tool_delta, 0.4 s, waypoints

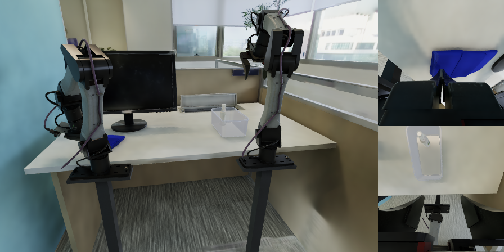R 311 119 976, -8 89 45, 99 2 13, 87. L -415 390 793, -2 97 26, -1 -26 97, 0. Camera 428, 0 35 93, 100 0 0

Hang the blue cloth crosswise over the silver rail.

R500500500 L505499485479495509500
